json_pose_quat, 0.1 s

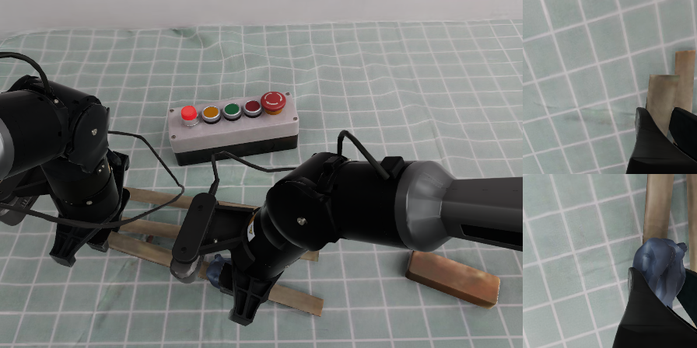R 240 73 47, 11 39 -92, 95 -30 -1, 32. L 294 237 57, 3 16 -99, 96 -29 -2, 21. Camera 30 31 517, 60 2 -80, -2 -100 -3
{"right": {"position": [0.240, 0.073, 0.047], "rotation": [0.127, -0.789, -0.579, -0.162], "gripper": 0.032}, "left": {"position": [0.294, 0.237, 0.057], "rotation": [0.056, -0.801, -0.593, -0.058], "gripper": 0.021}}

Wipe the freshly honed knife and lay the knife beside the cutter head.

{"right": {"position": [0.253, 0.113, 0.061], "rotation": [0.129, -0.786, -0.581, -0.168], "gripper": 0.025}, "left": {"rotation": [0.056, -0.802, -0.592, -0.058], "gripper": 0.000}}
